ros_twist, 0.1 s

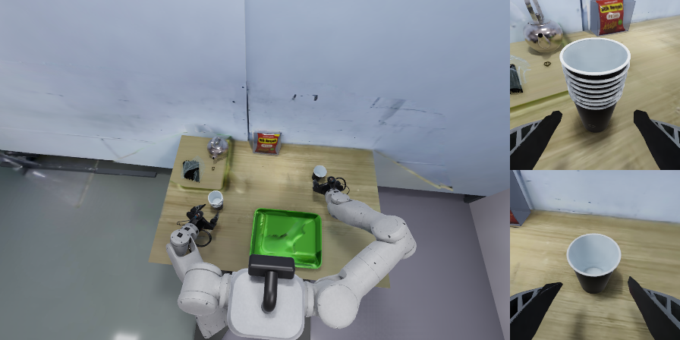R 575 -285 98, 76 11 -63, 15 -99 1, 78. L 356 283 98, 78 -31 -55, -38 -93 -1, 82. Camera 12 48 1319, 43 2 -90, 9 -100 2

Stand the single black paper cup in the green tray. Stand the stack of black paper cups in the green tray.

right_twist: {linear: {x: 0.020, y: -0.015, z: 0.001}, angular: {x: 0.09, y: -0.08, z: -0.11}}
right_gripper: {position: 0.080}
left_twist: {linear: {x: 0.006, y: -0.005, z: -0.019}, angular: {x: 0.00, y: 0.00, z: 0.00}}
left_gripper: {position: 0.082}
